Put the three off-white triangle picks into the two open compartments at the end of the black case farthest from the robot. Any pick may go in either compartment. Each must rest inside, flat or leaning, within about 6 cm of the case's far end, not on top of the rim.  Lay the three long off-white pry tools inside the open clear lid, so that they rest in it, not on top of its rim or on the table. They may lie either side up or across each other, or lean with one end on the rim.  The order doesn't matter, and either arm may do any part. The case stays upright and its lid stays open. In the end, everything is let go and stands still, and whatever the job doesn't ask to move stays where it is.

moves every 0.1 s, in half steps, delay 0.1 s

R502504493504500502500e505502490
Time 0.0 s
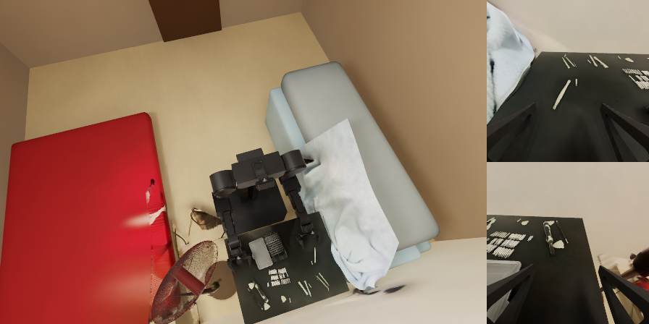C567 R500885233529538412405502469099e454881344 L608885267527537411404501471098e583880386

R513518478514496504500e518504469
R524522451523492509500e538506437
R530526427532490513500e556504405
R541524421539490512500e572496390
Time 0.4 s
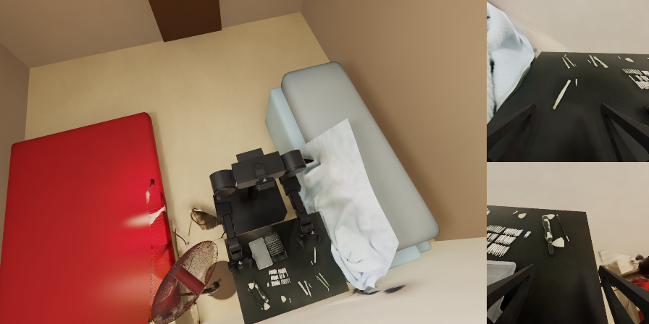C567 R502888228530550419406500466099e457881337 L608885267527537411404501471098e583880386

R543520427543488514500e574486386
R544512437543484514500e572478390
R541500450537484513500e564472402
R534496463529488510500e552474425
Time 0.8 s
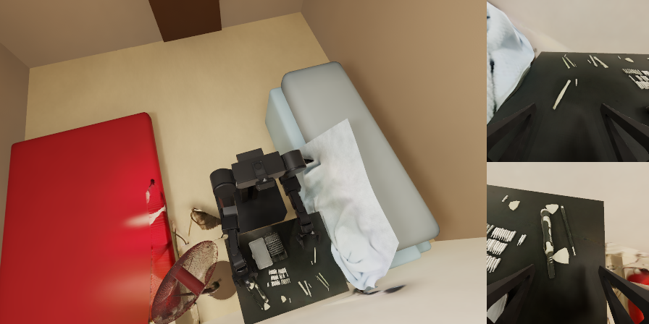C567 R510889215531573439410501456099e470878316 L608885267527537411404501471098e583880386

R524500482519492504500e534482456
R513510497511496501500e516492484
R504514505507500502500
R504516507
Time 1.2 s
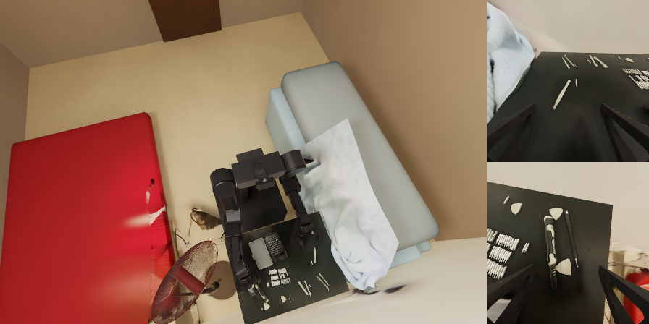C567 R513887210531579448412503453099e476875307 L608885267527537411404501471098e583880386

R505512506
R506512508
R505512506
R504510505
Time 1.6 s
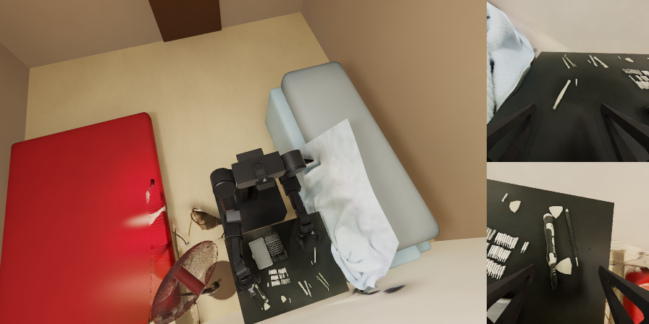C567 R513888211530580448412503453099e476875307 L608885267527537411404501471098e583880386

R503506503
hold
R501502502500498500460
R500504500500498500460
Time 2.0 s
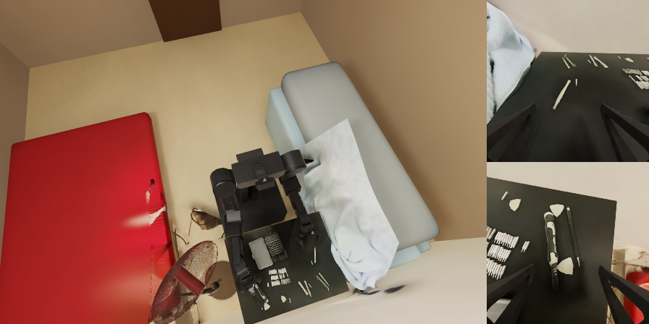C567 R514889211530581449412503453092e477875307 L608885267527537411404501471098e583880386

R498504501500500500460
R497506500500500500460
R498506501500500500460e477500498
R497508503500500500475e473500496
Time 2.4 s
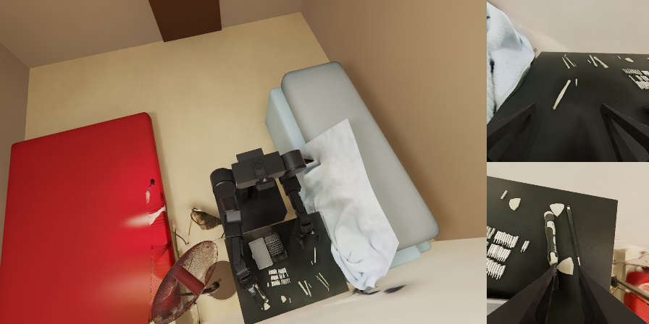C567 R514889211530581450412504453024e476875307 L608885267527537411404501471098e583880386

R497510503500496503495
R489512499
R492514499
R494516500
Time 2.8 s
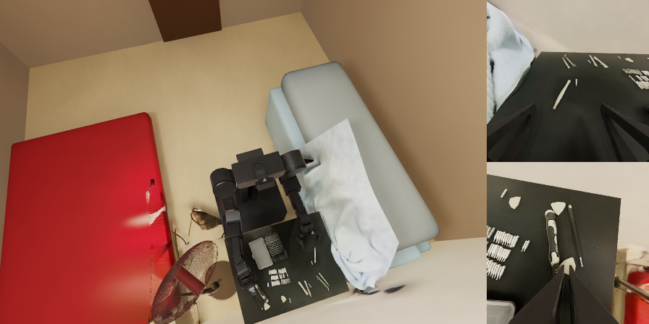C567 R515890211531581450412504452007e475875307 L608885267527537411404501471098e583880386

R493516501
R491520502
R491520502e474500501
R491516502e475500498
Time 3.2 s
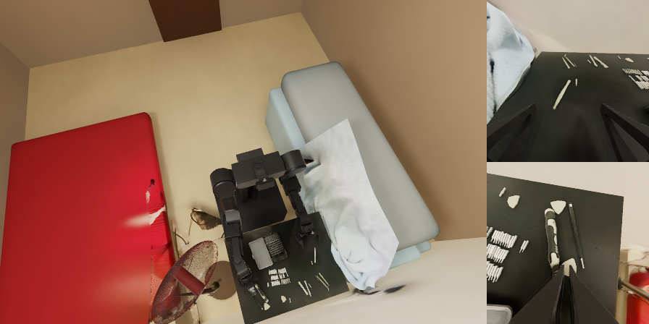C567 R515892211531581450412505452007e474875307 L608885267527537411404501471098e583880386

R490510501
R494504500
R497502500
R496502498
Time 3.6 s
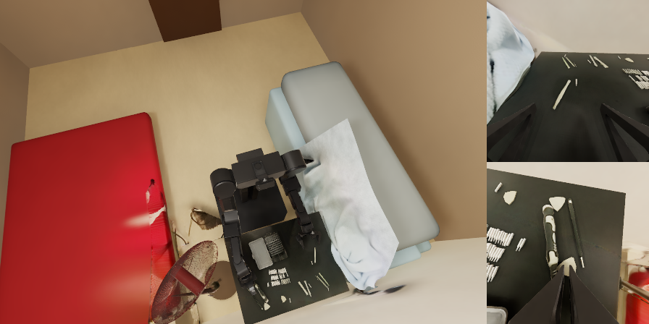C567 R515894212531581450412504452007e472875307 L608885267527537411404501471098e583880386

R496502498
R494502500
R496500501
R498500501
hold
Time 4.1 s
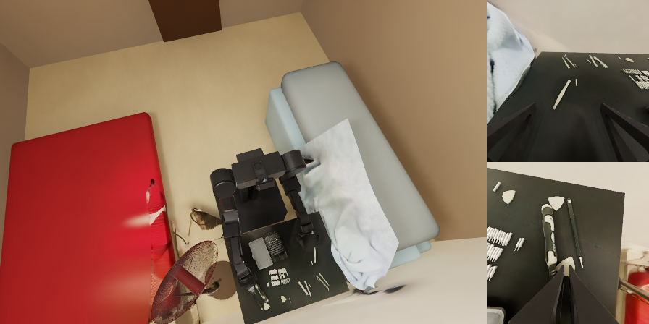C567 R514894211530581450412503452007e471875307 L608885267527537411404501471098e583880386

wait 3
R497508497
R498518494
R496522498
R498522501
R500516500
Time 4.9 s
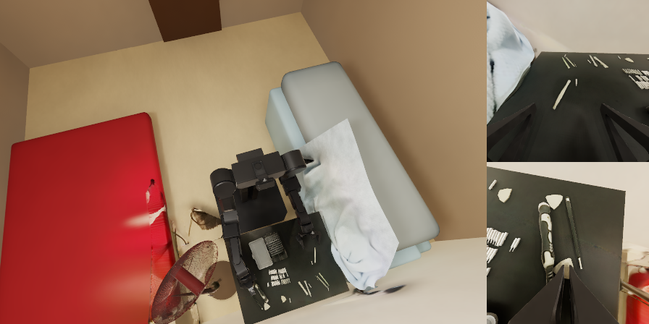C567 R514896211531581449412504452007e471875307 L608885267527537411404501471098e583880386

R498516501
R497514503
R497512503
R489510509
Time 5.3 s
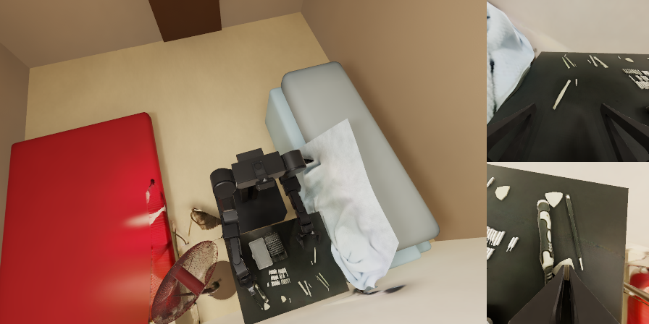C567 R514898211531581450412504452007e470875307 L608885267527537411404501471098e583880386

R482508515
R470506520
R465510524e468508524
R461508519e468506521
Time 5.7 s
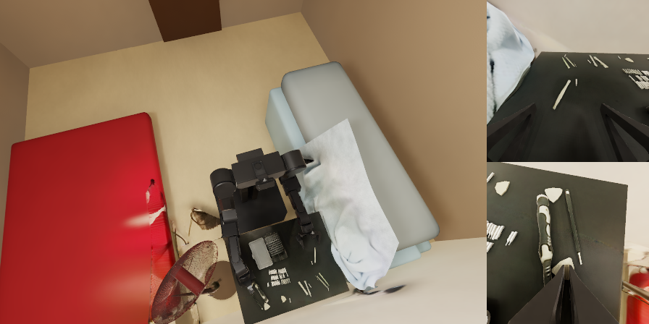C567 R512898213532580449413504451007e468876309 L608885267527537411404501471098e583880386

R460506515
R466506516
R468506514
R472498510
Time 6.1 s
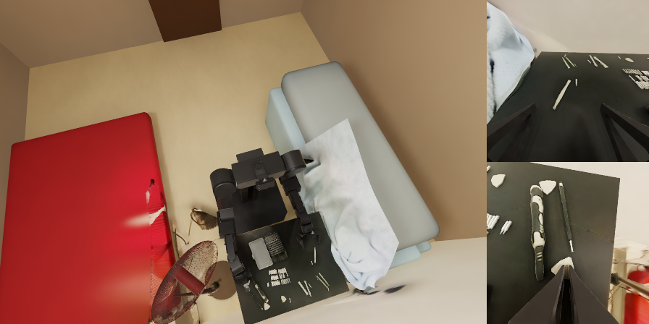C567 R506898215532580449413504451007e464876312 L608885267527537411404501471098e583880386

R483488504
R495478504500508500540
R500470503500514500540
R508468504499510498531
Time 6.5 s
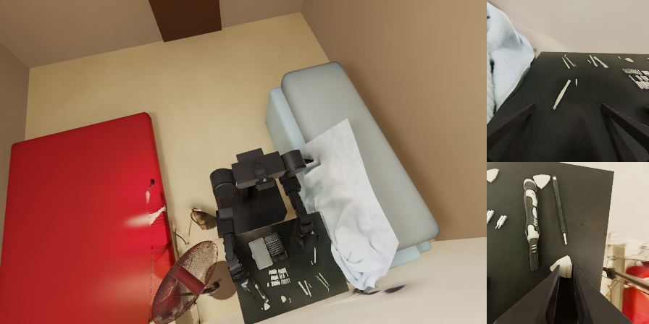C567 R502897217528582450411503454030e462877313 L608885267527537411404501471098e583880386

R521472503496502495511
R517488501
R507500499
R506510500
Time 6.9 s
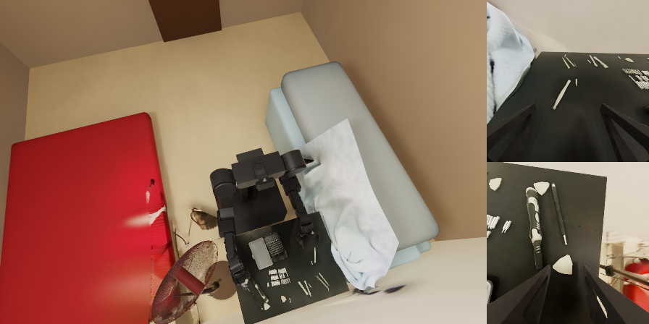C567 R503894217528581449410503456050e464877313 L608885267527537411404501471098e583880386

R504510502
R505506503
R504504502
R504504502
R504504502
R504504502
R507504502
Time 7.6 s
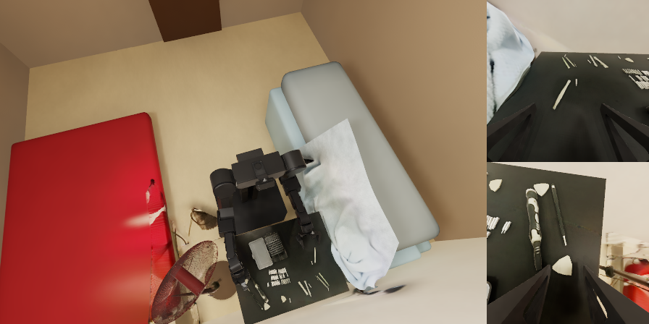C567 R503894217528581448410503456050e464877313 L608885267527537411404501471098e583880386

R504504502
hold
hold
hold
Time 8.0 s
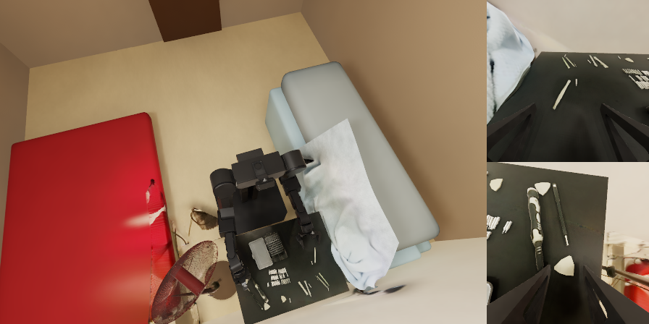C567 R504895217528581448410503456050e465877314 L608885267527537411404501471098e583880386

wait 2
R505508503
R514516507
R513520510
R509518508
R504512502
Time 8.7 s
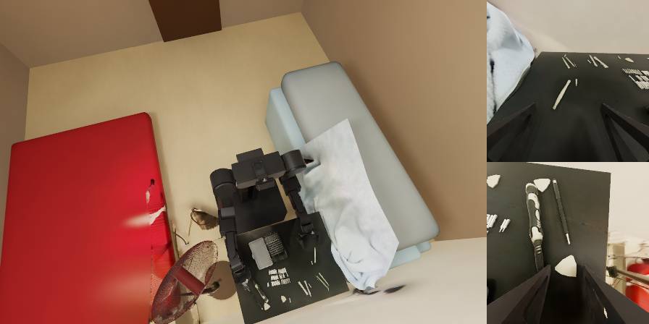C567 R504897218528581448410504457050e465878315 L608885267527537411404501471098e583880386

R503508500
R503508500
R503510500
R503508503501500502495
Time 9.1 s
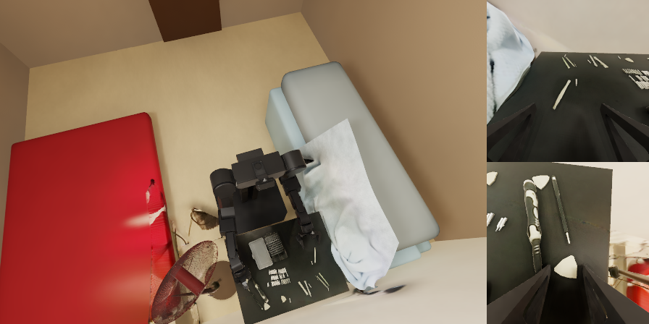C567 R505898217528580448410504457050e465878315 L608885267527537411404501471098e583880386

R503508503501498502495
R503508503501498502495
R500508503503500503495
R498508504503500503495
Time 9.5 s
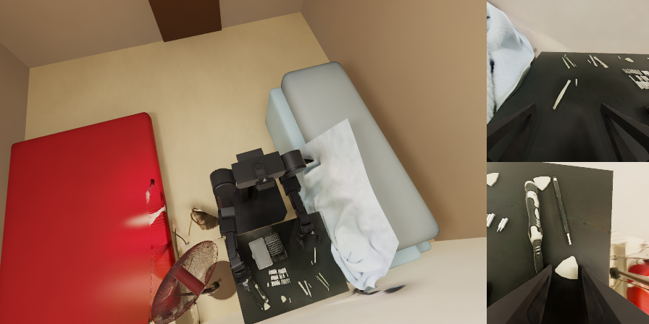C567 R505898217528580447410504457045e465878315 L608885267527537411404501471098e583880386

R498508501501500502495
R496506501501500502495
R496508501501500502495
R496508501501500502495
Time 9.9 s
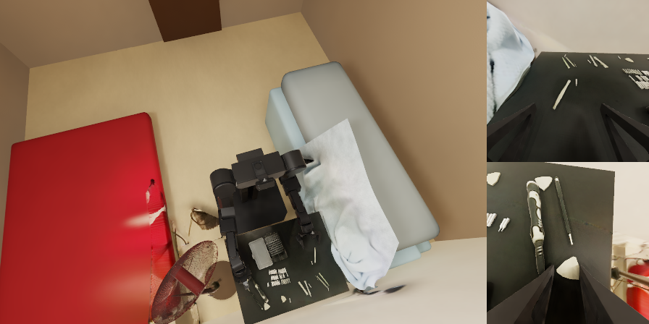C567 R506898218528580447410503456038e466878315 L608885267527537411404501471098e583880386

R497508503501500502495
R495508504501500502495
R494508502504500502495
R495508504503500500495
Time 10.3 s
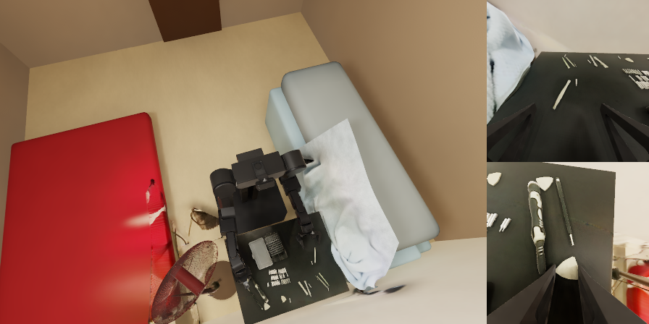C567 R506898218529580447410503456034e466878315 L608885267527537411404501471098e583880386

R498508501501500502495
R498508501501500502508
R497508503
R497498503
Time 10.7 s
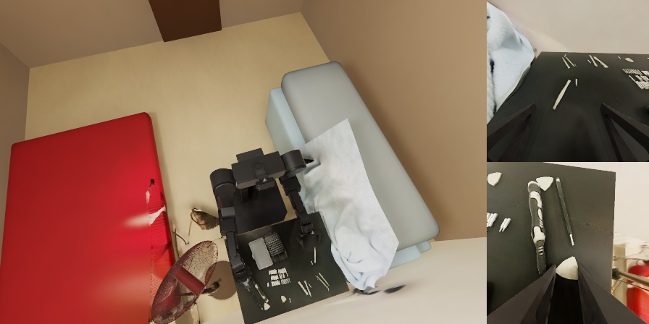C567 R506898218529580447410503456034e466878315 L608885267527537411404501471098e583880386

R498488501
R500466503
R500446500
R502424493495500497500
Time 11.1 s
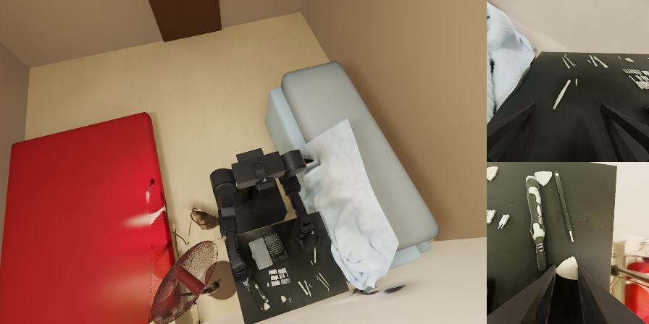C567 R505898219526583451410503456034e466878315 L608885267527537411404501471098e583880386

R503408485492500496500
R504418481486500496500
R508438478486500496500
R504464489492500496500
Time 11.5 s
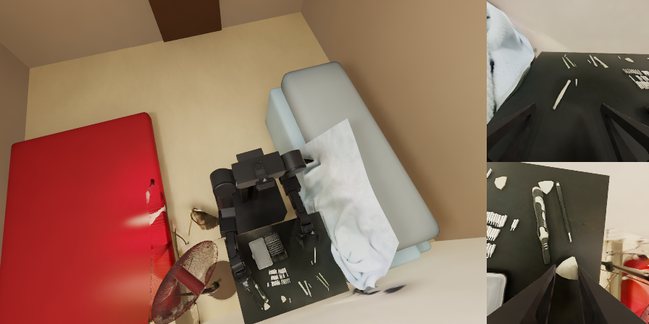C567 R504891219526584451410503457034e466877313 L608885267527537411404501471098e583880386

R504472489492500496500
R504472492492500496500
R504472492495500497500
R504476492e494496492
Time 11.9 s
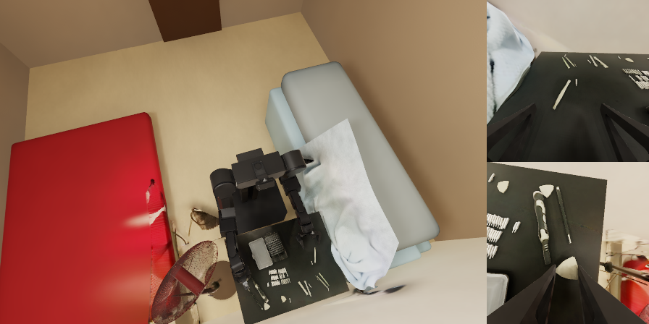C567 R504889219526583450410503457034e466877313 L608885267527537411404501471098e583880386

R504482492
R502488496
R502494499
hold
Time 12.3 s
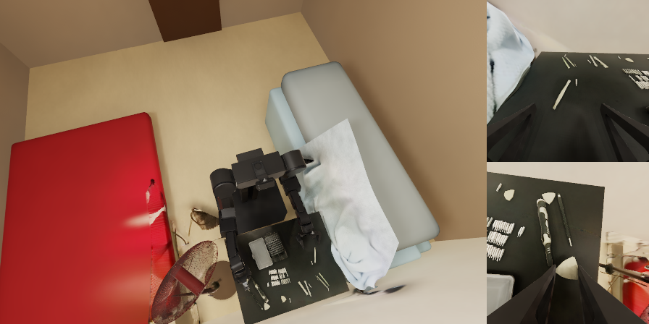C567 R505887218528581449410504457034e466877312 L608885267527537411404501471098e583880386

hold
hold
hold
hold
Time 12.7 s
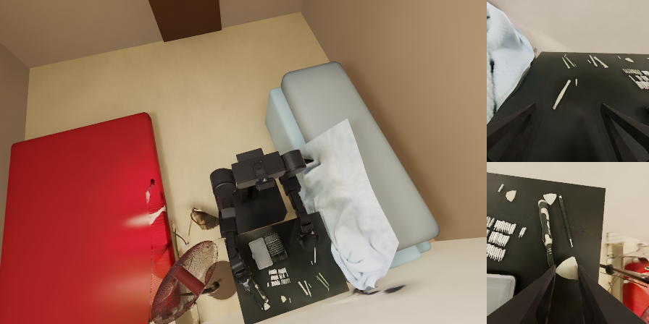C567 R506887218528581449410504457034e467877312 L608885267527537411404501471098e583880386

hold
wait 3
R521496516496496498500
R543492529492492496500
R561490545491490492500
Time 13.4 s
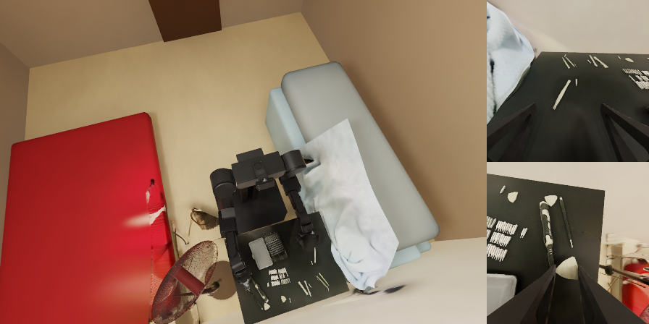C567 R507885218529580447410503456034e467877313 L608885267527537411404501471098e583880386

R569502557495488491500
R573502559494488492500e514514541
R568496553492488494500e506510535
R565496555492486494500
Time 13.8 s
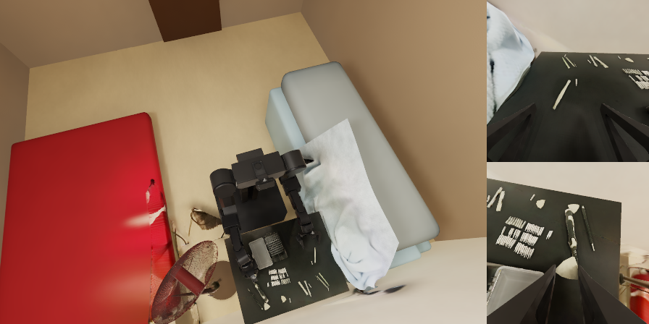C567 R517882225536575444413504450034e469879317 L608885267527537411404501471098e583880386

R564498554492488491500
R569498557492490491500
R569498557494488492500e509506529
R568496555494488492500e501504523
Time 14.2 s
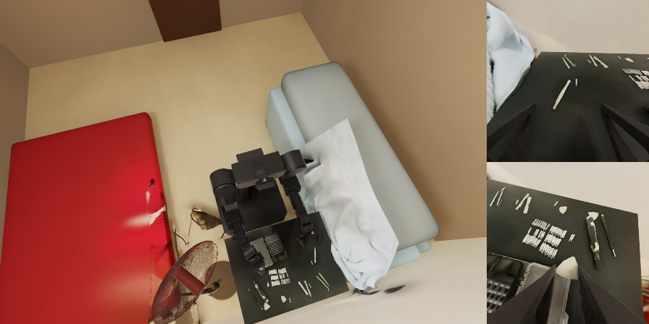C567 R531880234544568442418504442034e471880323 L608885267527537411404501471098e583880386

R565496552492488494500
R564496554495490494500
R558500553496490495500
R548498541498492494500e499502508
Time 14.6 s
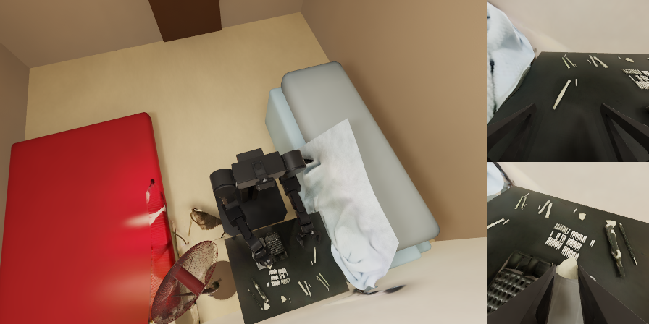C567 R542878243551562441423503436034e472881326 L608885267527537411404501471098e583880386

R534508531498494494500e483500501
R532514528493490495500
R526522528495492497500
R522528529499492498500
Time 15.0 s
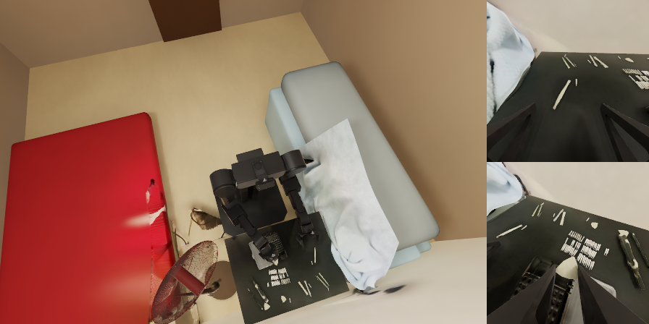C567 R551875247558555440427503432034e472881326 L608885267527537411404501471098e583880386

R515526524e483500501
R505530512e479498494
R500534506
R497536503503498503500
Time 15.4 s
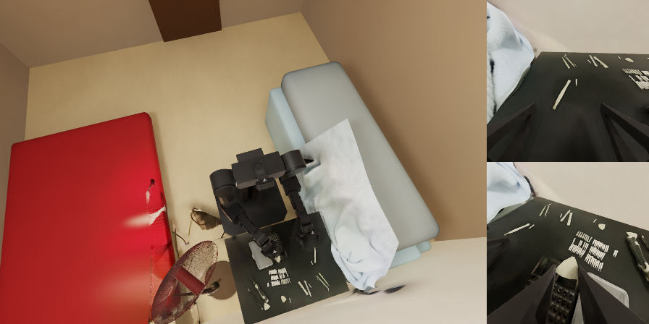C567 R553877250561553441429503430034e470881327 L608885267527537411404501471098e583880386

R502534506
R497538505504500502500
R498538507504500502500e482498500
R496536508e483498499
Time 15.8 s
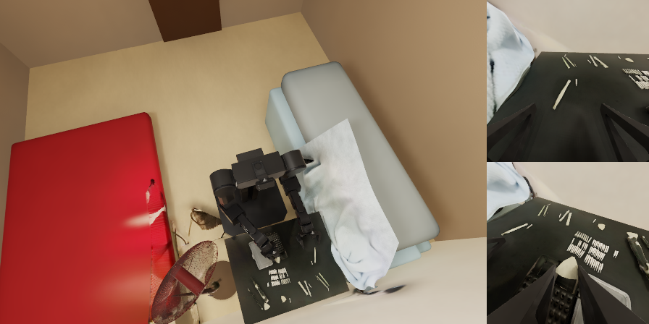C567 R553878249561552440429503430034e469881326 L608885267527537411404501471098e583880386

R495532507502498506500
R498520504
R500518506
R498520504
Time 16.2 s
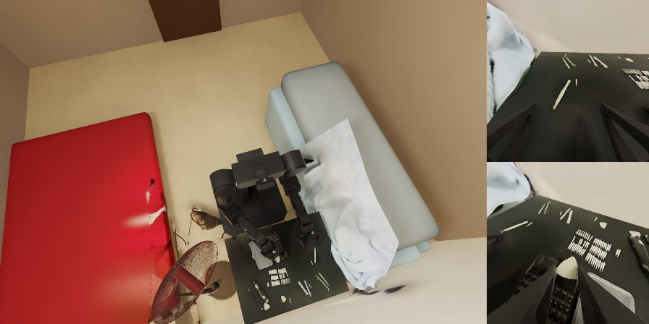C567 R553880250562552441430502429034e466880325 L608885267527537411404501471098e583880386

R498520504
R498516504
R500512506
R500506506
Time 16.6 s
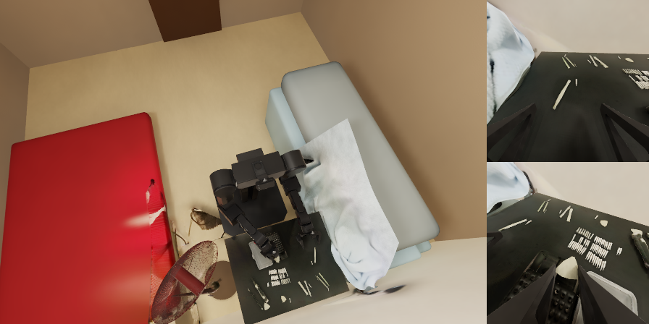C567 R553882250561553441430503429034e466881326 L608885267527537411404501471098e583880386

R500504503
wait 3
R500500503
R499500508
R499502508
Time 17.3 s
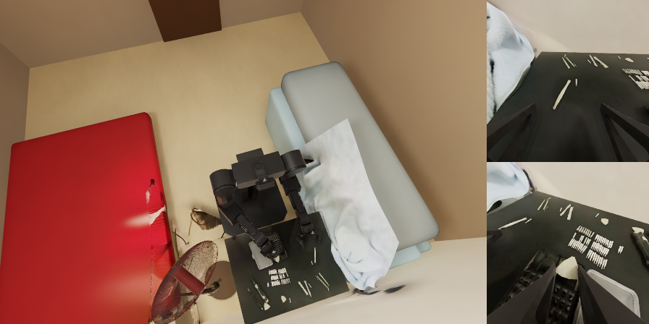C567 R553883251561554442430503429034e466881326 L608885267527537411404501471098e583880386

R501502507
R500500500
R500500500
R500500500500500500514
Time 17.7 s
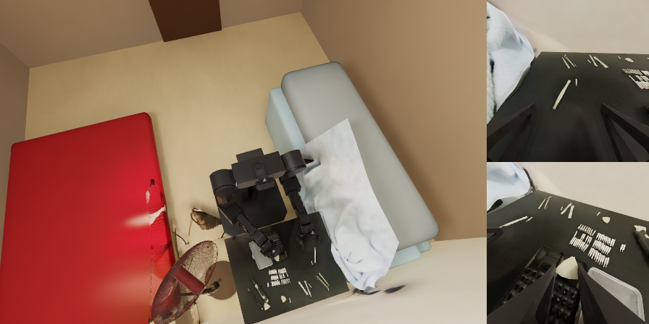C567 R553884252562553442430503429034e466881327 L608885267527537411404501471098e583880386

R500502500500500500510e492498491
R500502500500500500505e492498491
hold
R496498495
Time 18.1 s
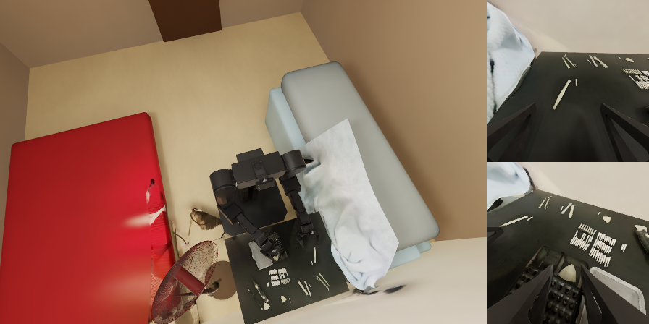C567 R553884252561553442430503429043e465881327 L608885267527537411404501471098e583880386

R497498497
R497498497
hold
R499492498
R502486499
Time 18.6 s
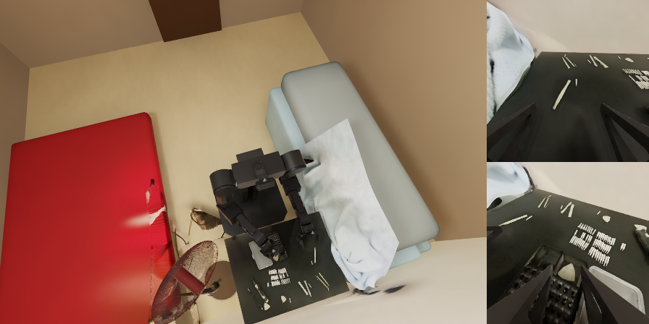C567 R553885252561554442430503429043e465881327 L608885267527537411404501471098e583880386

R502464499499500498504
R503446497
R505420496
R507408496495500494500
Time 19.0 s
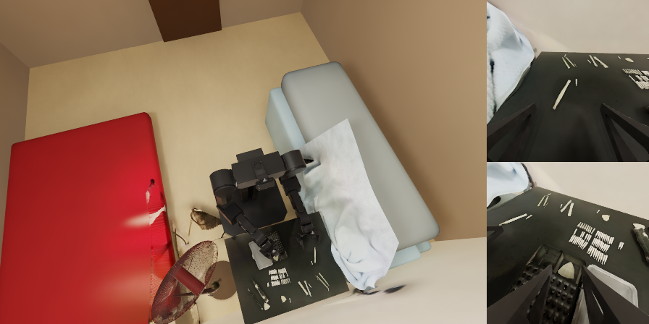C567 R552882252560557443430503429046e465880325 L608885267527537411404501471098e583880386

R507430496495500494500
R509458498495500494500
R507482502
R507486502
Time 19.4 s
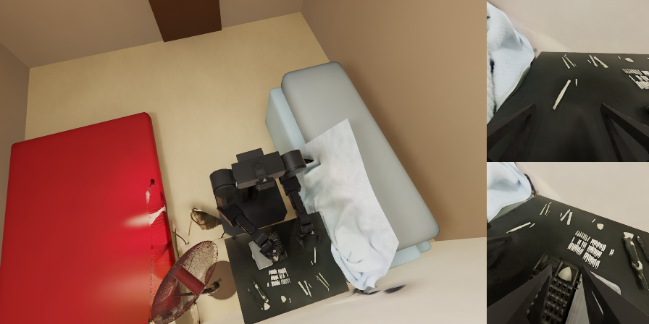C567 R552874251560555442430501429046e466880323 L608885267527537411404501471098e583880386

R507486502
R507486502
R504486502
R503490500
R502496499
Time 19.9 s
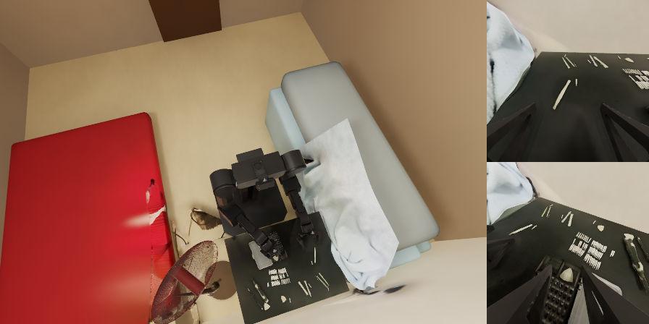C567 R553873252561554442430502429046e467880323 L608885267527537411404501471098e583880386

hold
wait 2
R492506472504508502500
R488512445507516502500
R487516425508520504500
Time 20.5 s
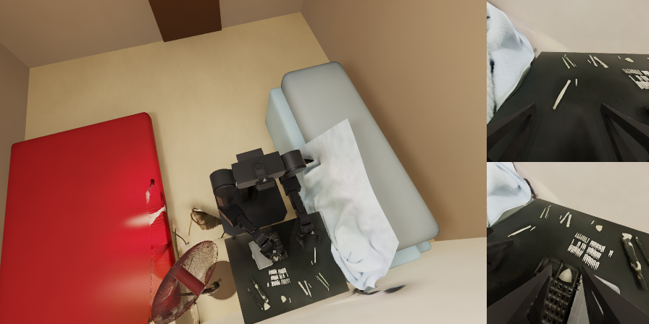C567 R552872249559554440428504431046e468880322 L608885267527537411404501471098e583880386

R487528425511520507500
R485534426512520508500
R490528451508514506500e505488462
R489528449508514506500e503486461
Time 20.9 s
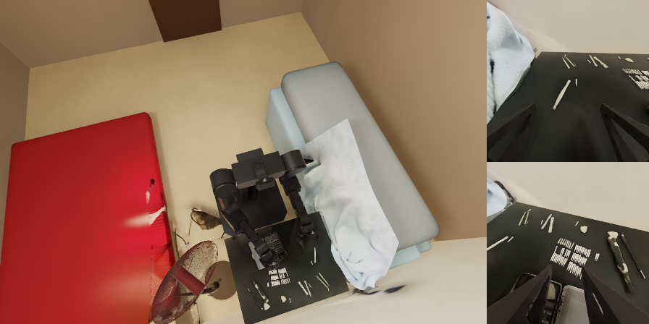C567 R549873235550558436418506443046e473878315 L608885267527537411404501471098e583880386

R486532443509514508500
R479534426512520508500
R483526446508514506500
R489526449510512505500
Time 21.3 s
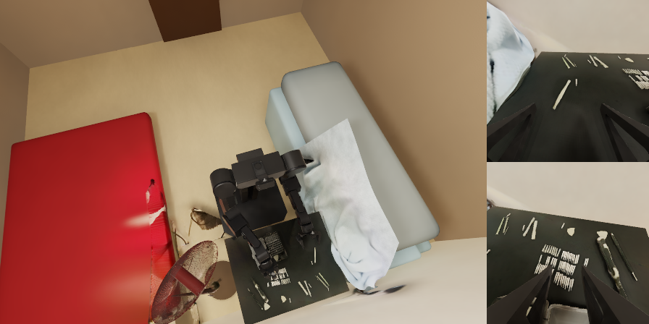C567 R546876224541562434412507452046e476875307 L608885267527537411404501471098e583880386

R488532442511516507500e512478456
R482532426512522508500e516470442
R487520448506512508500
R488528452509512508500
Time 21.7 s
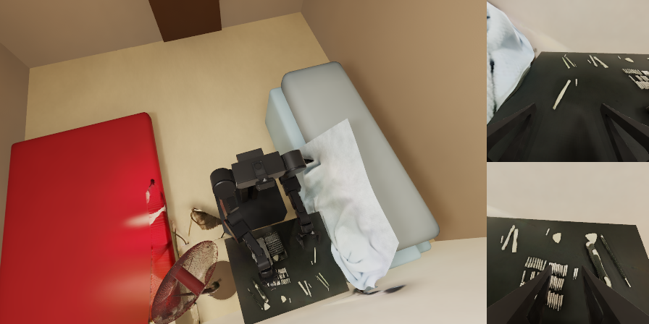C567 R544878212532567433407507464046e479871299 L608885267527537411404501471098e583880386

R478538443512518508500
R481538427514520507500
R490520448508514504500
R488526452510512505500
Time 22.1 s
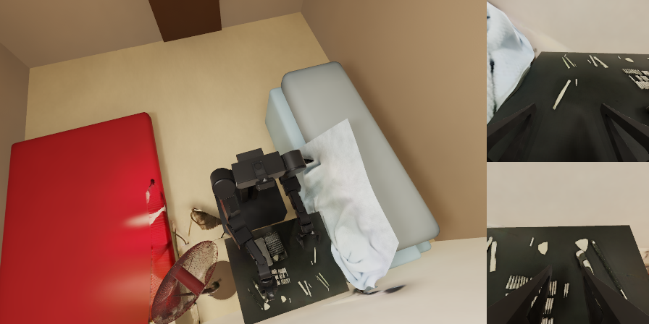C567 R541881201523571433404506474046e483865291 L608885267527537411404501471098e583880386

R485538448511514507500e511460451
R478540437512516508500e513450442
R482522447508510509500
R483532465509514508500
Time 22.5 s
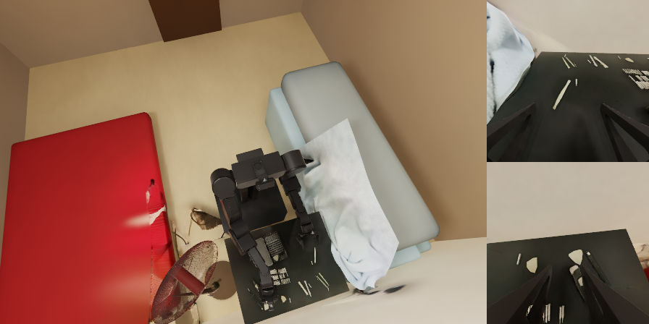C567 R540883190516574435402506483046e487858283 L608885267527537411404501471098e583880386

R481546474511516507500
R489550483512514505500
R495532488511510504500
R498528494507504502500
